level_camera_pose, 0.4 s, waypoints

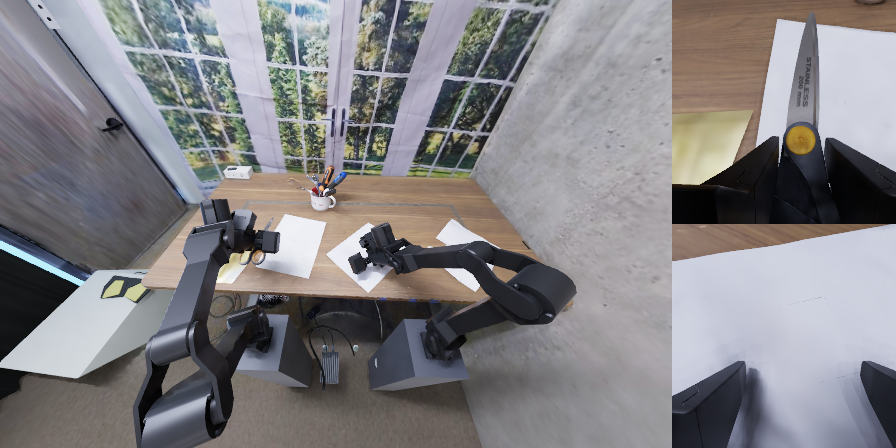R 113 609 411, -32 75 58, 87 -1 50, 64. L -248 480 387, 8 72 69, 99 0 -13, 20. Camera 626, 0 73 68, 100 0 0
R528652353468575558587499550064 L438620347508572569599500487020

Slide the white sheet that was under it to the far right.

R530654356468574559587499549065 L438620347508572569599500487000
